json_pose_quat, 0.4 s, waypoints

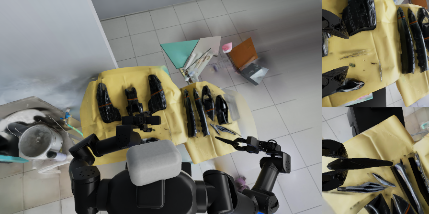R 265 -510 -40, 22 50 -84, 95 -29 8, 23. L 369 35 95, 22 -35 -91, -97 -2 -22, 66. Camera 69 -32 1204, 34 1 -94, 1 -100 0
{"right": {"position": [0.265, -0.510, -0.040], "rotation": [0.139, -0.765, -0.578, -0.248], "gripper": 0.023}, "left": {"position": [0.369, 0.035, 0.095], "rotation": [0.045, 0.686, -0.697, 0.204], "gripper": 0.066}}

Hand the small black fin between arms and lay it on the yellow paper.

{"right": {"position": [0.267, -0.505, -0.065], "rotation": [0.140, -0.764, -0.579, -0.247], "gripper": 0.000}, "left": {"position": [0.366, 0.057, 0.100], "rotation": [0.046, 0.686, -0.697, 0.203]}}
